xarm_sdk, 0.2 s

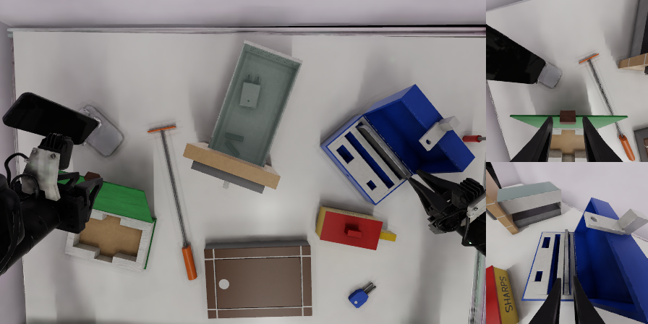R 463 -322 103, 64 58 -50, 67 -74 0, 18. L 464 302 152, 35 -8 -93, -25 -97 -1, 41. Camera 537 8 599, -8 2 -100, 0 -100 -2
right.set_servo_cartesian([463.1, -321.6, 103.3, 179.9, -60.2, 42.1])
right.set_gripper_position(160)
left.set_servo_cartesian([464.0, 302.0, 152.2, -179.6, -21.1, -14.4])
left.set_gripper_position(370)

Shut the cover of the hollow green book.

right.set_servo_cartesian([463.1, -321.6, 103.3, 180.2, -60.1, 41.8])
right.set_gripper_position(151)
left.set_servo_cartesian([464.2, 302.3, 138.4, -179.7, -20.1, -13.9])
left.set_gripper_position(311)
